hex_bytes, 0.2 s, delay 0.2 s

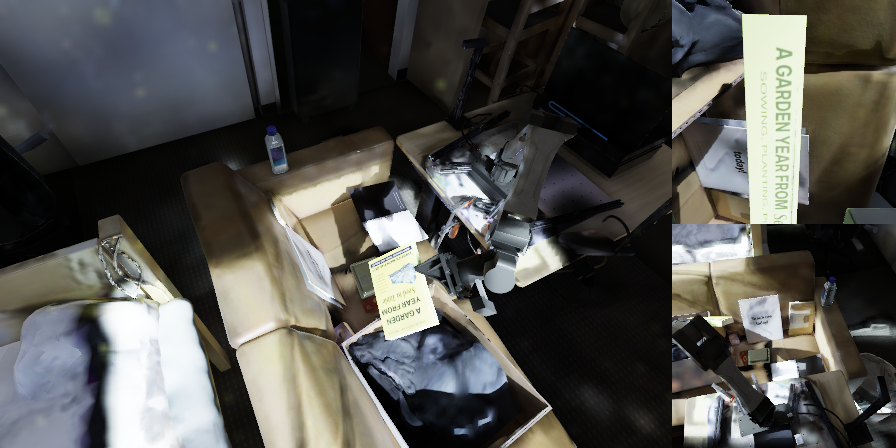R 211 798 439, -79 61 -6, -59 -79 -19, 26. Camera 877, 0 81 59, 100 0 0

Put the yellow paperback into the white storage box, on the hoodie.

9067FE7E08288827D2FFF
